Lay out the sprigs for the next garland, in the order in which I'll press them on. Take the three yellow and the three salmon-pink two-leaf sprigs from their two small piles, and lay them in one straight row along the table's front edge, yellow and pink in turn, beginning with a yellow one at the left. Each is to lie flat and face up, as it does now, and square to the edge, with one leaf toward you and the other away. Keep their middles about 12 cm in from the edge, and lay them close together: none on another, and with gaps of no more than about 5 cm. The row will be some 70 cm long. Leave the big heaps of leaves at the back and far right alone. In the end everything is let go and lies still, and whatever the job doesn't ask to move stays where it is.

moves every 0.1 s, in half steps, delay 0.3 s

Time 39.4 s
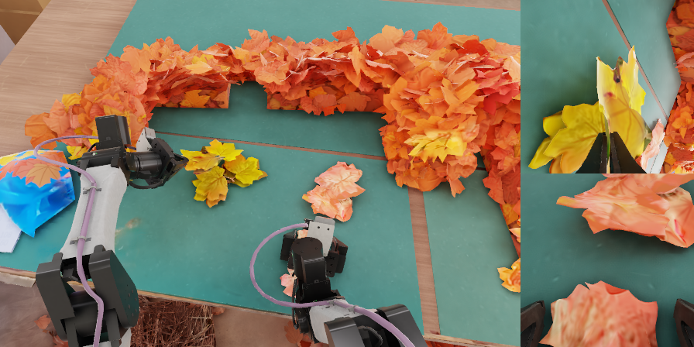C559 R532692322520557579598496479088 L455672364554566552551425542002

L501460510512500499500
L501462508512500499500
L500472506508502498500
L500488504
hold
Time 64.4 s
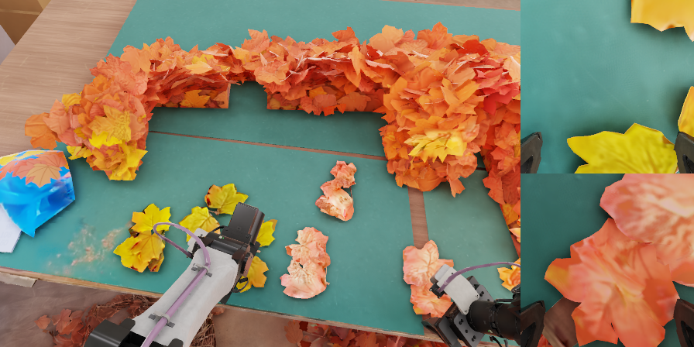C559 R596689283472592529574501568088 L482688303485597521547489588088

R467390550504524498500 L469386550500552504500
R439416588506540498500 L450424567494576506500
R417444619508552498500 L444462570489590509500
R414474636508562498500 L450498569481602511500
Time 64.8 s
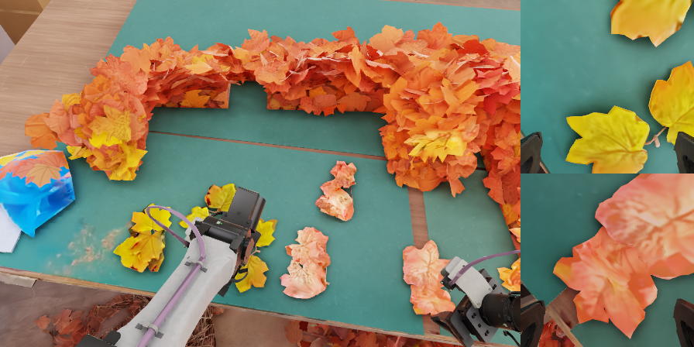C559 R594679286473592529577502564088 L479673310486596524555487582088

R423492639508570498500 L458512569479608511500
R433492642512576493500 L468506564482602507500
R441492650513580491500 L474494558488592505500
R443496652514580493500 L487488541492574502500
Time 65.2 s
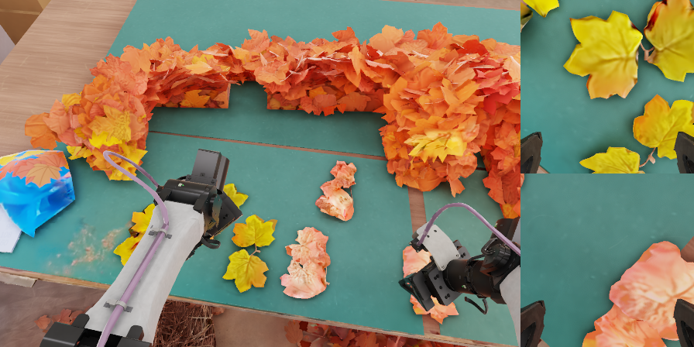C559 R575677304479592533588503547088 L468673323489597521584498555088

R446498656516580493500 L496490528494558500500
R453488651518576493500 L507492512496540498500
R459480641520570493500 L512492505498526496500
R471476620520562493500 L514492505500518494500
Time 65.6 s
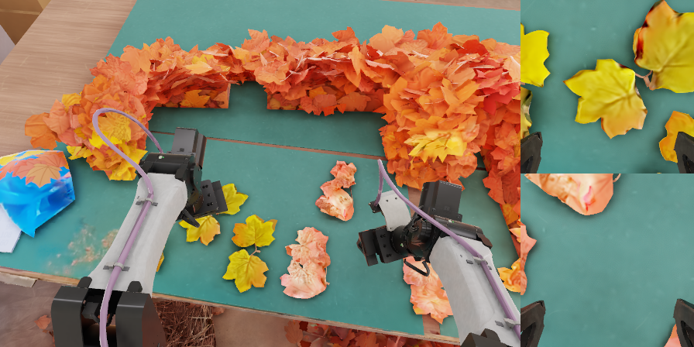C559 R562680321490593535597502523088 L463673329492598519596503529088

R480478601518556493500 L515490509504512494500
R491478577516546493500 L513490511504510494500
R496480560514536493500 L513490511506508494500
R503480544512528493500 L511490511506506494500
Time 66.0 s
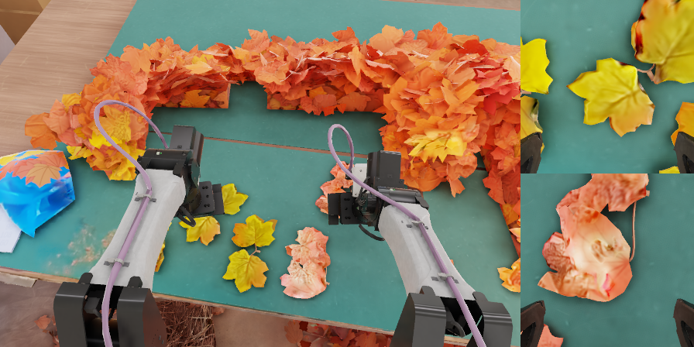C559 R551681339502592540600499496088 L463673329492598517598504520088

R504478538512522495500 L509492509504504496500
R506478532512516495500 L505494510
R508476528512512495500 L502494508
R508476526512510493500
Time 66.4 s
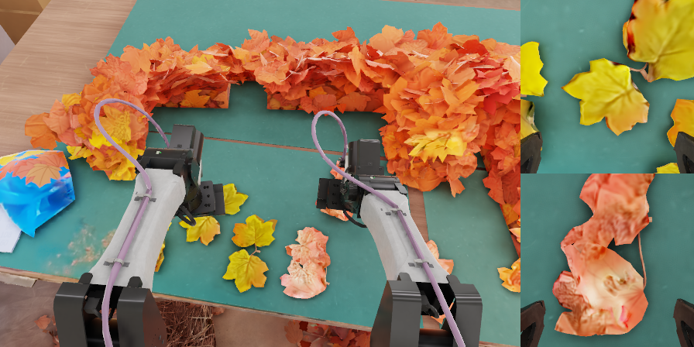C559 R550682343507592540599499487088 L464673329495598518598502517088

R506476526512508493500
R506476528514506493500
R504476528514506493500
R504478526512504495500
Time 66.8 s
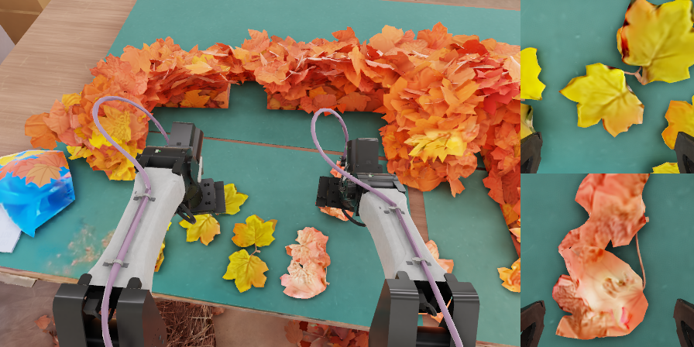C559 R550682342508592539599499484088 L465672330496598519599501517088

R503482522512504497500
R505488516508502498500
R504498506
R502500502
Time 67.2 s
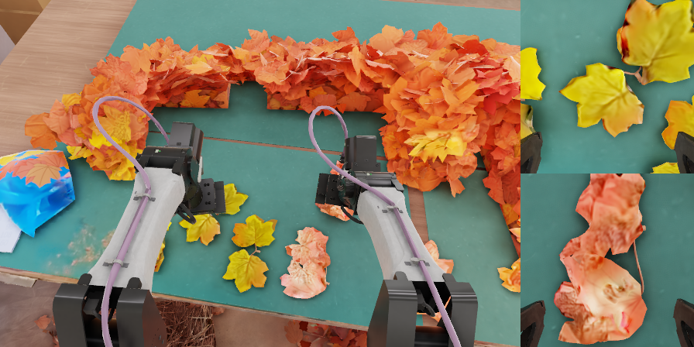C559 R551679345511590543598497482088 L465672330496598519599501517088

hold
hold
hold
hold
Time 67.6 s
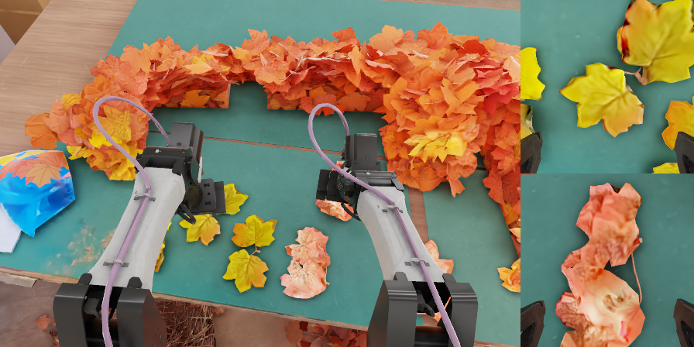C559 R551679346511589544598497481088 L465672330496598519599501517088

hold
R503508516 L501522492502498500500
R508516534 L505542484506500500500
R516524557500498500500 L506562472508500499500
R522532563 L510550475516500499500
R522532557498496498496 L510518501526498498500
R523532545 L511500519528498496500
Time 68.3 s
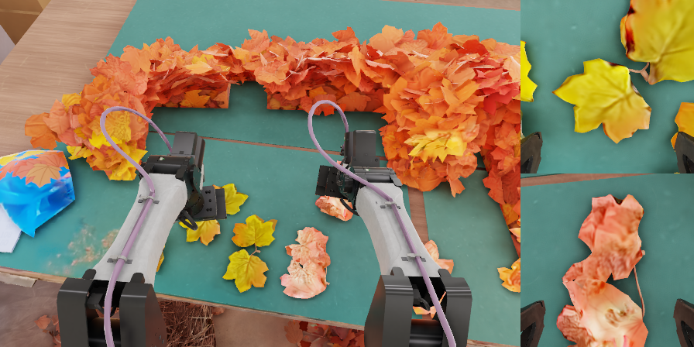C559 R551680353512588546598497481088 L464683325495599514599502517088

R521534523494498500500 L512496529526500496500
R519536511492498501500 L510500525520500497500
R512538499492498501500 L507498520516500499500
R510536497494498500500 L507498514512500499500
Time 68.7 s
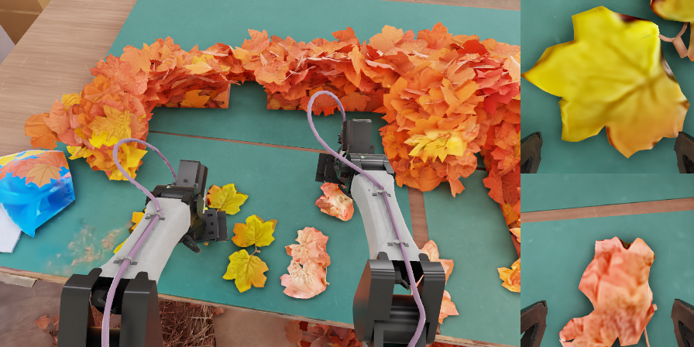C559 R553686364512587548598496482085 L464692323496598519599501517088

R508530496494498500500 L506502508508500499500
R508524496 L506504504
R508522498 L506508500
R510520497 L506514498
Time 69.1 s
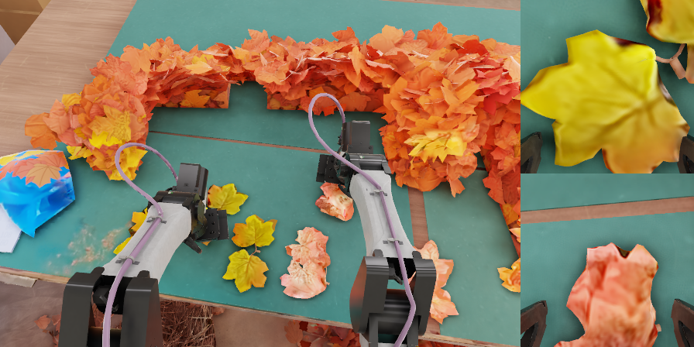C559 R553690364512588546598496482085 L465693325496597523599500517088

R508522498 L506514494
R510528495 L506512494
R510528493 L505510492
R508526494 L505510492
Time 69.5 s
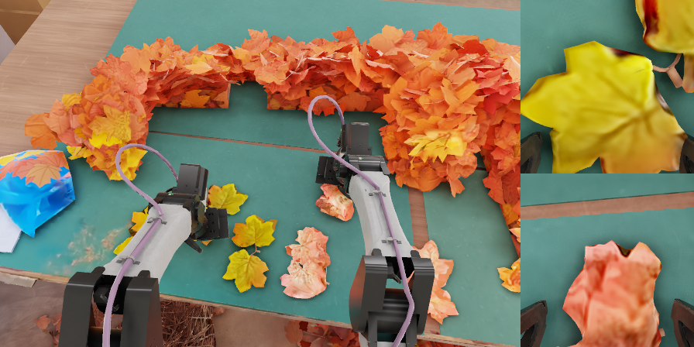C559 R554691365512588547598496482085 L465693325496597525599499517088

R509522491 L505512492
R510518493 L505512492
R510516493 L503510492
R510516493 L503510492
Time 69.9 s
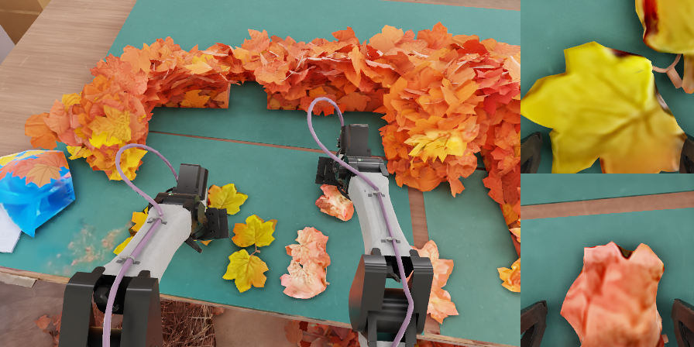C559 R554693365512588547598496482085 L465693326496597525599500517088

R508514494 L503510492
R506514494 L503510492
R502512494 L503510492
R501512492 L503510492
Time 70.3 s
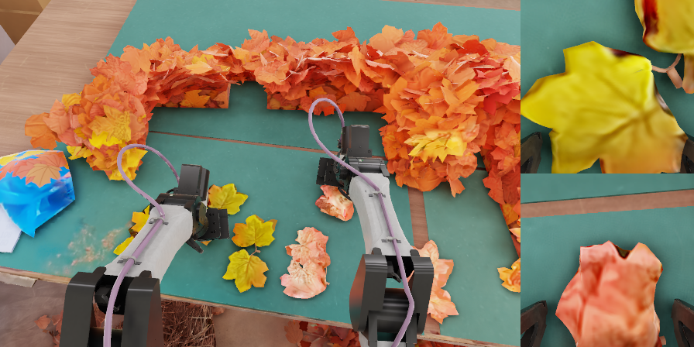C559 R554693365512588547598496483085 L465693326495597526599501517088

R501512492 L503510492
R499512492 L503510492
R499512490 L503510492
R499512490 L503510492
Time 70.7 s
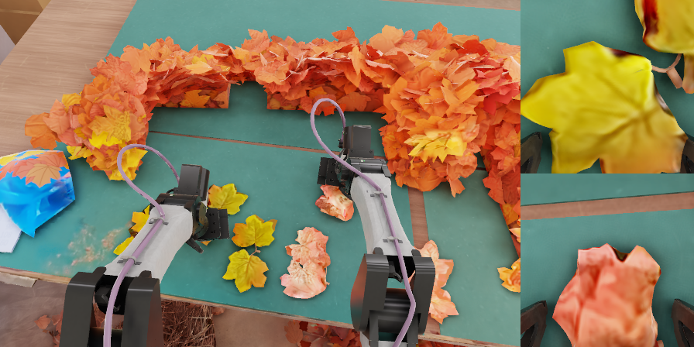C559 R555693365511587548598497483085 L465693326495597526599501517088

R499510490 L503510492
R499510490 L503510492
R499510490 L503510492
R499510490496500500495 L503510492498500498495
R499510490496500500495 L503510492498500498495
R499510490494500500494 L503510492498500498494
R501510488494500500494 L503510490496500498494
R499510488494500500494 L503510490496500498494
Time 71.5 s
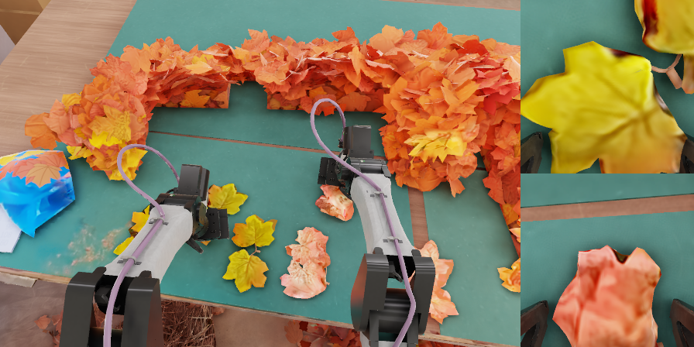C559 R555693365511587548598497483081 L465693326495596526599501517085

R499510488494500500494 L505510490494500498494
R499510488494500500494 L503510488494500498494
R499510488494500500494 L503510488494500498495
R499510488494500500494 L505510490496500498495
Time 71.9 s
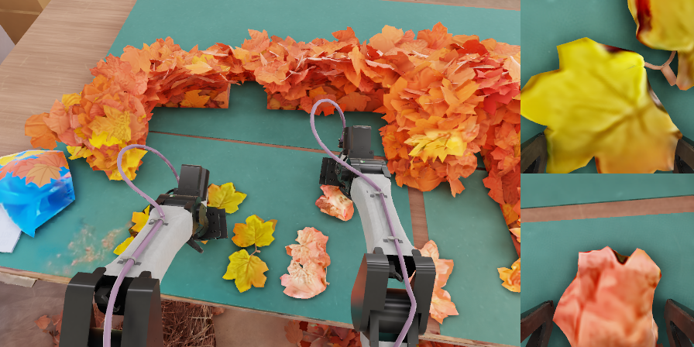C559 R555693365511587549599497483074 L465693326495596527599501517079

R499510488494500500494 L505510490496500498507
R501510488492500501495 L503508490
R501510488492500501495 L503510490
R501508490494500500507 L505510490
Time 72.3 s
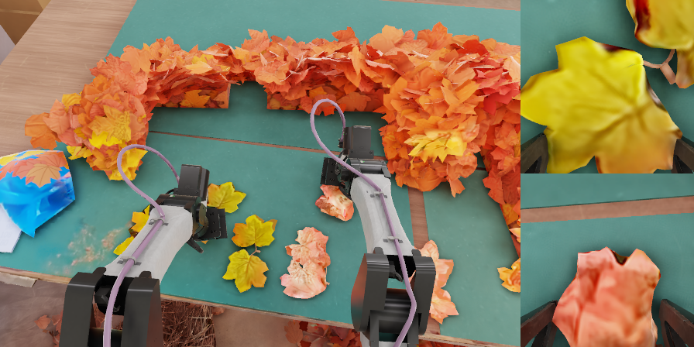C559 R555693366511587549599497483069 L464693326495596527599501517078

R501508490 L505510490
R499508492 L503510490
R499508492 L503510490
R499508492 L503510490
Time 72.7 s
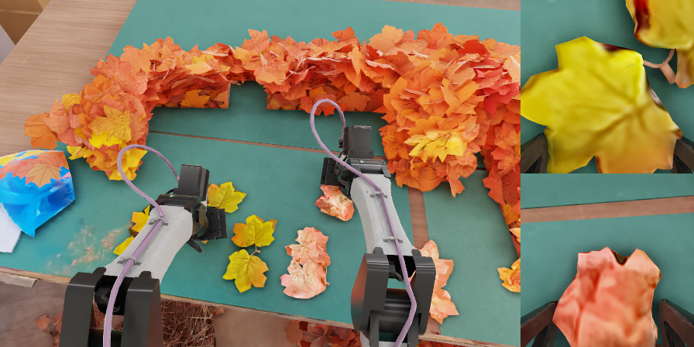C559 R555693366511587549599497483069 L464693326495596527599501517078

R500508496 L503510490
R500508496 L503510490
R500506496 L503510490
R500506498 L505510490
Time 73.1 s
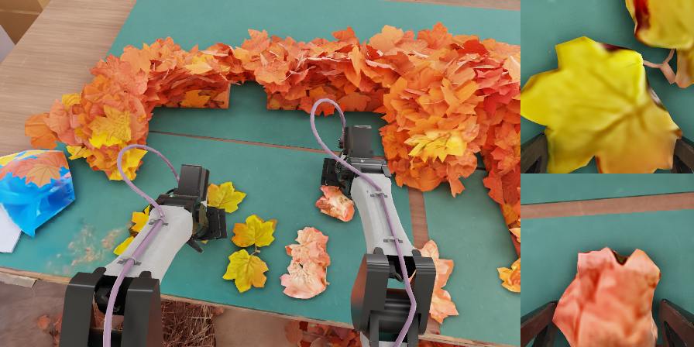C559 R555693365511587547599496484069 L464693326495596527599501517078

R500508498 L505510490
R500506498 L503510490
R500506498 L503510490
R500506498 L505510490
R500506498 L505510490
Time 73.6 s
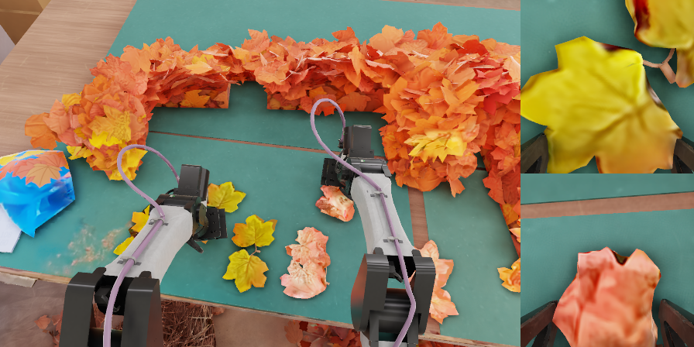C559 R555693365511587547599496484069 L464693326495596527599501517078

R500506498 L503510490
R500506498 L505510490
R500506498 L503510490
R500490498 L503492490
R500472498 L503476490
R500456498 L503460492
R500440498 L505442492
R500432504 L504434494
R499424514510500499500 L502426504
R500426526516500499500 L499428514508500499500
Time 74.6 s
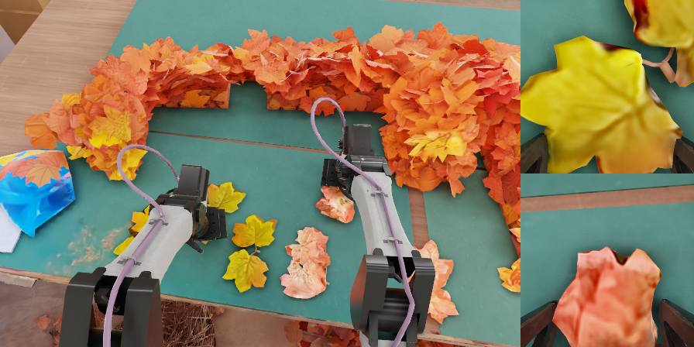C559 R555693362511590542599496484069 L465693324496597524599500517077

R500426534522500499500 L499432520512500501500
R501426540526500498500 L497434522514500501500
R501426542526500500500 L498436524514498501500
R501426542526500500500 L498436526514500501500
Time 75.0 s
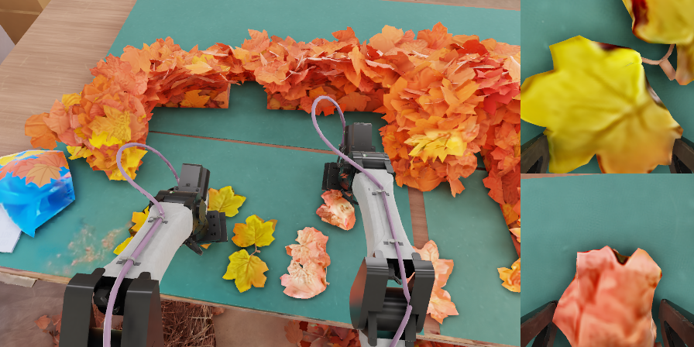C559 R555693359511593535599495484069 L465692322496598519599500517077

R501426542526500500500 L498436526516500501500
R501428542526500498500 L498442524514500501500
R501430542526500498500 L497460516510500501500
R501430540524500498500 L497486508
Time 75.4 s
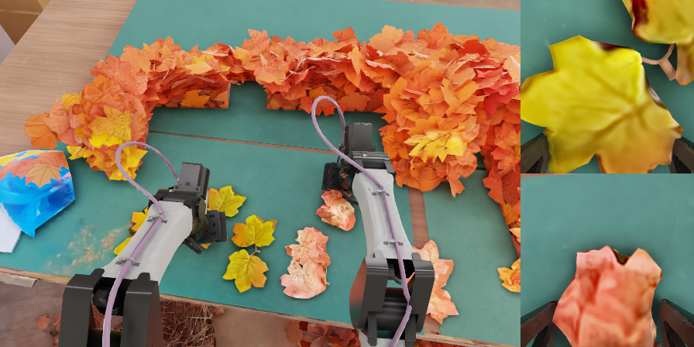C559 R555693359511593535599495484069 L466689323497598521599500517077

R500434536522500499500 L498506498498500502507
R500444528518500499500 L498512494
R499460520514500499500 L498512496
R499482510506500500500 L498512496
